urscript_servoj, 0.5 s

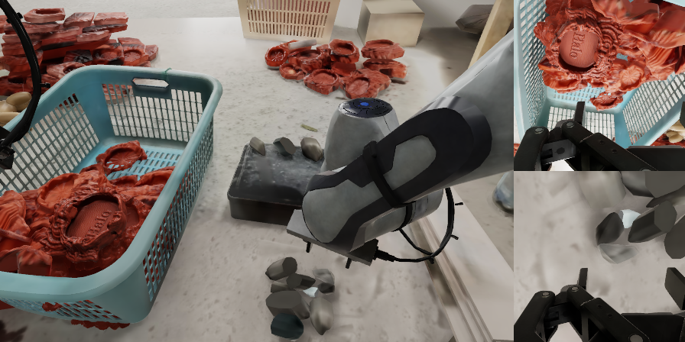R joints 39 3 -15 -149 2 153 51, 402 -128 81, 0 0 -100, 50 87 0, 75. L joints 3 -63 8 -160 5 125 4, 344 366 390, 47 1 -88, -2 100 0, 88. Camera -4 36 672, 75 -4 -66, -5 -100 0
servoj([0.6849, 0.0516, -0.2696, -2.6084, 0.0324, 2.6673, 0.8969]) # right
rq_move(39) # right
servoj([0.0481, -1.1066, 0.1322, -2.7986, 0.0842, 2.1852, 0.0730]) # left
rq_move(0) # left

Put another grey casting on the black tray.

servoj([0.6426, 0.2174, -0.2077, -2.5940, 0.1436, 2.8098, 0.8130]) # right
